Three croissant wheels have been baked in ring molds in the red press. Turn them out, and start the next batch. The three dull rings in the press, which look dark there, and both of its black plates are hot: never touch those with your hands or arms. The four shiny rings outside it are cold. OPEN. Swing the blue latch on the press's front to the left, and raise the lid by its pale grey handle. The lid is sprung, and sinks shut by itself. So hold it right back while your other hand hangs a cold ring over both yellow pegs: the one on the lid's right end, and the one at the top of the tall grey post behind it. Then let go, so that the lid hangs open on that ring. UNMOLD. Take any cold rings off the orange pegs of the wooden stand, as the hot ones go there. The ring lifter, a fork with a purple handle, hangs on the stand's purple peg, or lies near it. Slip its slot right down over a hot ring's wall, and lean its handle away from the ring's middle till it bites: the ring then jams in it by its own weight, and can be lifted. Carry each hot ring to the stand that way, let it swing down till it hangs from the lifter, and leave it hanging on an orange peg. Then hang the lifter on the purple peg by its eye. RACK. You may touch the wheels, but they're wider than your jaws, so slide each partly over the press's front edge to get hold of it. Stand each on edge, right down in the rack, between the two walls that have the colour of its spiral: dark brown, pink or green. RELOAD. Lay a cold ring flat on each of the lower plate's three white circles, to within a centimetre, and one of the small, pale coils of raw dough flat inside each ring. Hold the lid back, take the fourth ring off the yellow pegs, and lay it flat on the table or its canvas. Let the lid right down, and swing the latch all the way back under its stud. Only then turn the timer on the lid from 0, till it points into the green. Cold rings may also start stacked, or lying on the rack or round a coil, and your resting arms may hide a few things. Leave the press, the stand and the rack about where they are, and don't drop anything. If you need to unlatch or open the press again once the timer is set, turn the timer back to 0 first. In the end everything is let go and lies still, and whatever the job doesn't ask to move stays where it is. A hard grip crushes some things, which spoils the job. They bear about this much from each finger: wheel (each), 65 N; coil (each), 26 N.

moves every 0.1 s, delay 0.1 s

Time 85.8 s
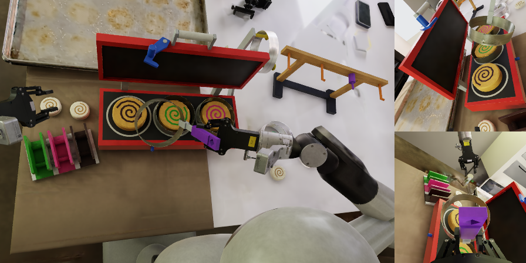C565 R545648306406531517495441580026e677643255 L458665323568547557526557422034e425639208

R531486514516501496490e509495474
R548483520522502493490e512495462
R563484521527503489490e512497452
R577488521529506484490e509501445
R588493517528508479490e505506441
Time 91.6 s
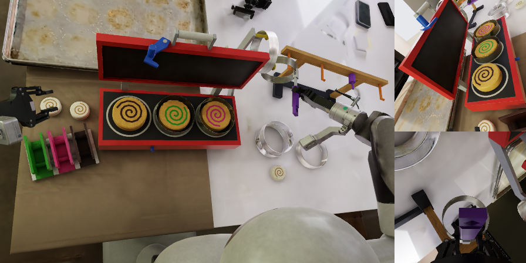C565 R637671357463564567420441512026e682641238 L458665323568547557526557422034e425639208

R500501491
R500501491
R500496492
R501491492
R501489494
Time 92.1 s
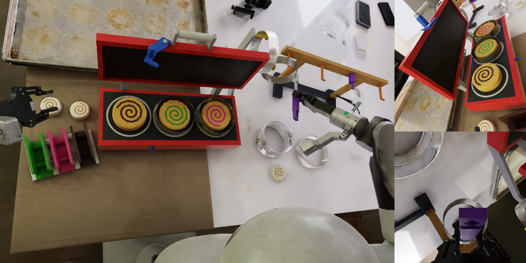C565 R636669353463565567420441512026e682641235 L458665323568547557526557422034e425639208

R501488496
R500486496
R500484497
R500489498
R500495499
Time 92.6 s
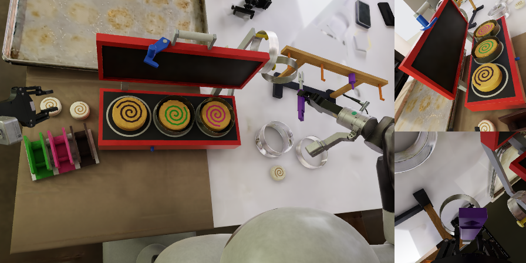C565 R636663351463564567420441512026e682641234 L458665323568547557526557422034e425639208

hold
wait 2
R496498501500500501490e500500501
R486495503500502505490e500500504
R473493505498505511490e499500508
R462493503495506516490e499501512
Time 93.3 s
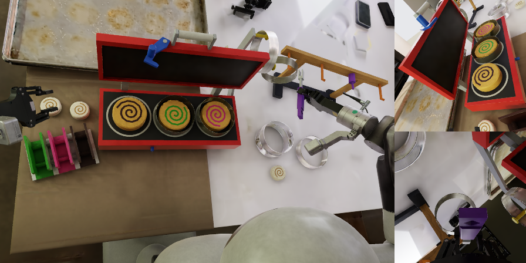C565 R629660352459561568429432518026e682641237 L458665323568547557526557422034e425639208

R455496499491507519490e498501515
R451500493486507520490e498501517
R448504486482506520490e497502518
R449508479480505518490e497502517
R453512473478504515490e497503515
